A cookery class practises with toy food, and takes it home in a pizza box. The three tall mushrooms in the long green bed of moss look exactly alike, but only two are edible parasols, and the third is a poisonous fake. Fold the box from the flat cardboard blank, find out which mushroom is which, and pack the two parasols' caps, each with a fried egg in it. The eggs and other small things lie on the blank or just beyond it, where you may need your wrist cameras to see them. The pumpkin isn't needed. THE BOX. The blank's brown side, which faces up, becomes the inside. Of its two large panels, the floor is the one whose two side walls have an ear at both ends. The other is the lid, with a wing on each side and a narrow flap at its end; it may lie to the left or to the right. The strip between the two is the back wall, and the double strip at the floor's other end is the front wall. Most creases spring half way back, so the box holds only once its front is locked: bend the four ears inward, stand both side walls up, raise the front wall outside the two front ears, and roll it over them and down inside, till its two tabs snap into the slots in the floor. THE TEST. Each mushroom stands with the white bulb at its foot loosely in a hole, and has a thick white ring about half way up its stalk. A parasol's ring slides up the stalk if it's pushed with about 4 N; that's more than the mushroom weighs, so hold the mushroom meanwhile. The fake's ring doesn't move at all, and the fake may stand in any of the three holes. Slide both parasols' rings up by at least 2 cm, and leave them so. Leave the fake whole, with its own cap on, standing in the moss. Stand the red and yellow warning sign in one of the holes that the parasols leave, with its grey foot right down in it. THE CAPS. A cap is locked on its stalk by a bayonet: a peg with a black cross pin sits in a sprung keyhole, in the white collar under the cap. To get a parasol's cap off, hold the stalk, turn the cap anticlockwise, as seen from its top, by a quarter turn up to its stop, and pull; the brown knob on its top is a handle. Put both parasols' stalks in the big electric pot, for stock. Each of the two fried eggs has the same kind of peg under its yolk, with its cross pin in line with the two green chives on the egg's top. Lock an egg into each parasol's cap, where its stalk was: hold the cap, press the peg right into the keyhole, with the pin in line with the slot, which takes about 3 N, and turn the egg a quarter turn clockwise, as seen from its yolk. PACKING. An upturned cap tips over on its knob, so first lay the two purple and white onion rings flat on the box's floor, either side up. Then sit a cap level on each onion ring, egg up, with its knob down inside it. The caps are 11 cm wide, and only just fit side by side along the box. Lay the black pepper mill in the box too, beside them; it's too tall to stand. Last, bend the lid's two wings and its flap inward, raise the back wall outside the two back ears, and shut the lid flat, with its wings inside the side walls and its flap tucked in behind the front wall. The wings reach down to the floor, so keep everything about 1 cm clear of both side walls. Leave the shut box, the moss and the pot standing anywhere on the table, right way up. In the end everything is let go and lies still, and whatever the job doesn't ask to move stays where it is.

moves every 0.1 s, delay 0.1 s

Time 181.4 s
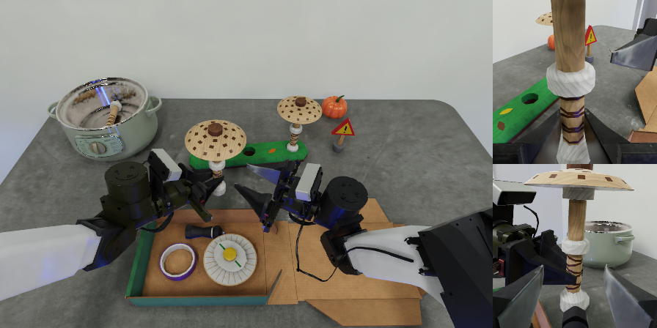C549 R495601335410491544543505590051 L485610342575524562564500423018

R499482500505500503500 L499510498496500501490
R500482500505500503500 L499508498497500501490
R500483499505500503500 L499508498497500501490
R500484499504500503500 L499508498497500501490
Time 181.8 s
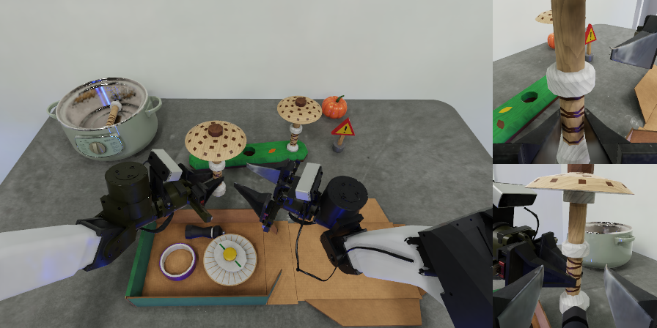C549 R495601335410491544543505590051 L485611342575525562564500423018

R500483499505500503500 L499508498497500501490
R500483500505500503500 L499508498497500501490
R500483500505500503500 L499507499
R500483499505500503500 L499506499
R500483499505500503500 L499504500
R500483499505500503500 L499503500
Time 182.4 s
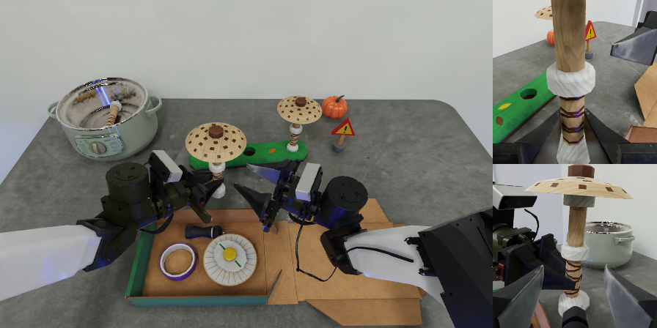C549 R495601335410491543543505590051 L485612342575526561564499423018

R500483500505500503500 L499504500
R500483500505500503500 L499504500
R500483499505500503500 L500503500
R500484499504500503500 L499503500
R500483499505500503500 L499503500
R500483500505500503500 L499502500
R500483500505500503500 L500502499
R500483499505500503500 L500503499
R500484499504500503500 L500503499
R500483499505500503500 L500502500
R500483500505500503500
R500483500505500503500 L500502500
R500483499505500503500
R500484499504500503500
R500483499505500503500
R500483499505500503500
R495490503505500504500
R489496506506500504500
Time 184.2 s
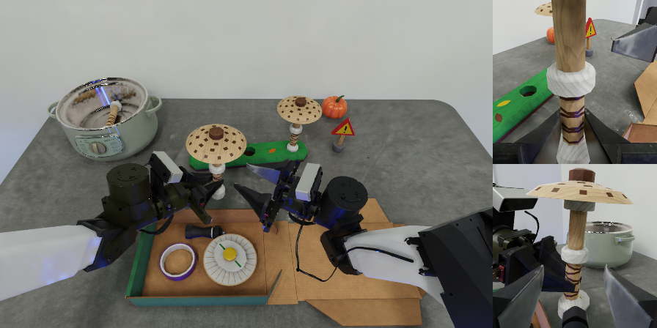C549 R495601335410490543543504590051 L485613342574527561564499423018

R480491509506500504500
R476480512506501505500
R479478511506501504500
R484483509504502503500
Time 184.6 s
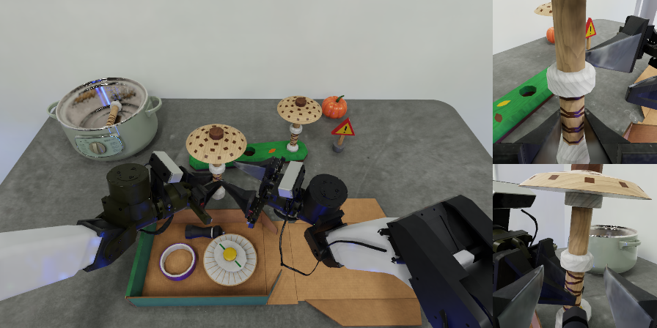C549 R487602338410488542542503591051 L485613342575527561564499423018

R487485508503502503494
R488484507503501503494
R493484504504501503476
R498485502504501503479
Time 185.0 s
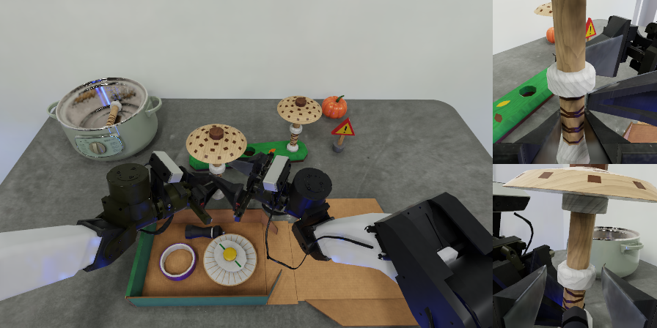C549 R482601341410488543543503590037 L485613342575527561563499423018

R500485501504501504488
R499485499504500504492
R499485499504500503493
R499484499504500503493
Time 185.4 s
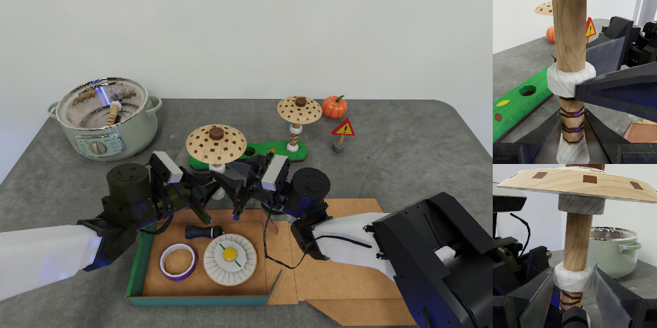C549 R482601341411488544544503590033 L485613342575527561563499423018

R500484499504500503490
R500485499504500503490
R499485499504500503490
R500485499504500503490
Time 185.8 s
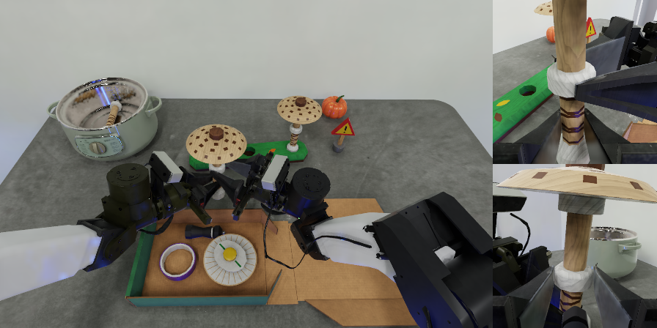C549 R482601341411488544544503590032 L485613342575527561564499423018

R500485499504500503490
R500484499504500503490
R499484499504500503490
R499485499504500503490
R500485499504500503490
R500484499504500503490
R499484499504500503490
R499485499504500503490
R500485499504500503490
R500477500504500503490
R501470500503500503490
R501465500503500503490
R502462501503500503490 L499502500
R502458501504500504490 L499505499
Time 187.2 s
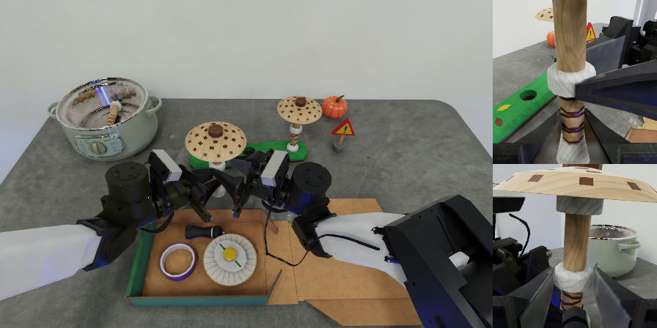C549 R482599342411492544544504590032 L485611342575525561564499423018

R502453501506500505490 L499508498
R503448500507500506490 L498511498497500502490
R503445500508500507490 L498515497496500503490
R503441500509500508490 L498518496495500504490
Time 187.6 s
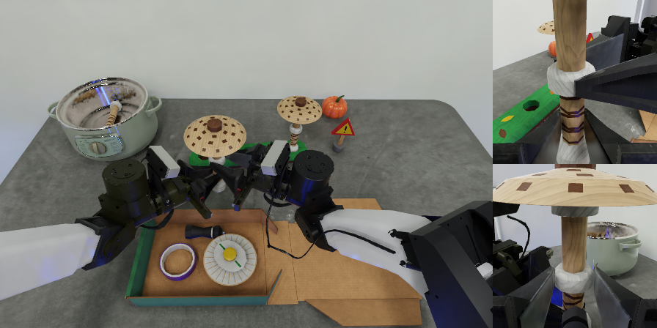C549 R482595342410496543543507590032 L486606343575520563564501423018

R503438500509501508490 L498522496494500504490
R503436500510501508490 L498526495492500505490
R504432500511501509490 L498529494491500505490
R504430499512501510490 L497534493490501506490
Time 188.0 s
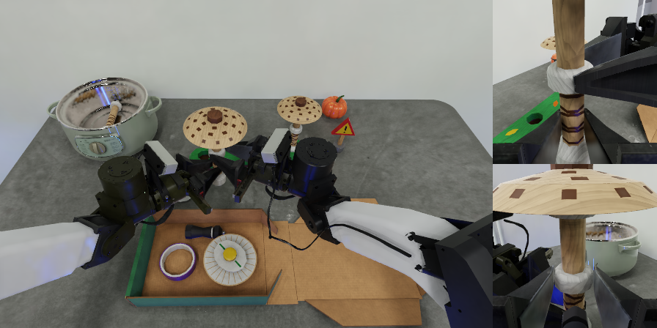C549 R483591343410499543543509590032 L486602344575515564564503423018

R504429499513501510490 L497536492489501507490
R504434498513501510490 L497539492488501507490
R505437498514501511490 L497543491487501508490
R504449497515501511514 L497545491487501508490
